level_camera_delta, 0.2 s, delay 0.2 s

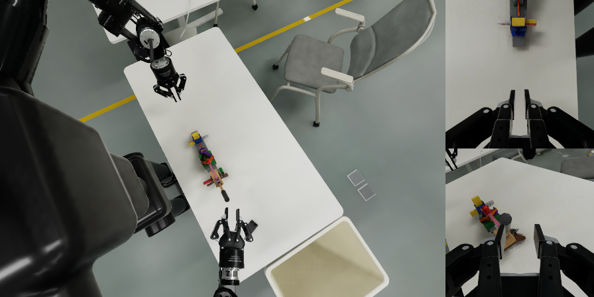R 32 649 -70, 4 36 93, 97 22 -13, 37. L -192 674 381, 13 95 -28, -90 -1 -45, 16. Camera 846, 0 97 23, 100 0 0

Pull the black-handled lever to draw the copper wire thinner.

R508504477507519501501 L500500500500500500501
